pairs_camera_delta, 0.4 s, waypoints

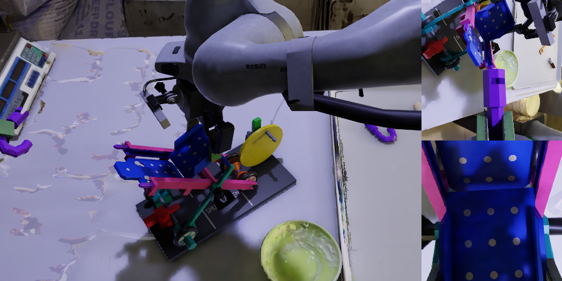R -16 7 829, -8 70 71, -53 -63 57, 77. L -290 -13 594, 75 20 63, 64 -47 -61, 13. Camera 846, -9 -62 -78

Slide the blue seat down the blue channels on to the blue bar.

R: position x=+2 y=+2 z=+3 rotation rx=-1.2 ry=-1.4 rz=+1.3 grip=-40 | L: position x=+0 y=+0 z=+0 grip=-13
